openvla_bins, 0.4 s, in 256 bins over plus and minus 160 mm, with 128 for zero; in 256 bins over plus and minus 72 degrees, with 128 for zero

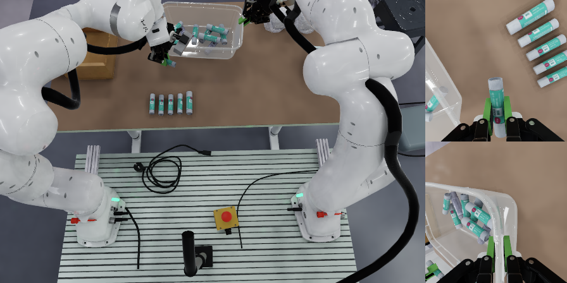R 120 -471 1137, -64 22 74, 77 27 58, 15. L -173 -294 1043, 5 37 93, -39 86 -33, 18. Camera 1006, 0 -34 -94

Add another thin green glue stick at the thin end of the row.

128 128 128 128 128 128 0 97 170 126 125 147 175 0
